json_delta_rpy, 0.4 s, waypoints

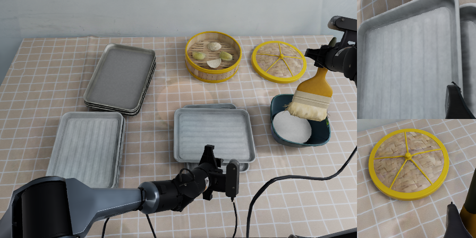R 465 -420 243, 70 -24 -68, -33 -94 0, 29. L 225 -123 62, 50 -52 -69, -80 3 -60, 24. Camera -3 -2 727, 50 -1 -86, -2 -100 0

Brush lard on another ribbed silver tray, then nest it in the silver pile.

{"right": {"position": {"x": 2.1, "y": 110.0, "z": -10.0}, "rotation": {"roll": -0.8, "pitch": 1.0, "yaw": 19.0}, "grip": 0.00}, "left": {"position": {"x": 17.6, "y": -20.3, "z": -26.0}, "rotation": {"roll": 0.0, "pitch": 0.2, "yaw": 0.5}, "grip": 0.25}}
